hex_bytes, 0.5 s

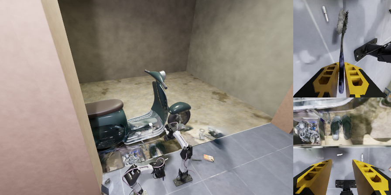R 248 1187 1128, -11 93 34, 95 0 31, 46. L 168 1380 821, 48 86 19, 87 -49 3, 10. Camera 1635, 0 49 87, 100 0 0

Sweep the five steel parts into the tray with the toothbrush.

80080080080080080082180B809802810803813FFF
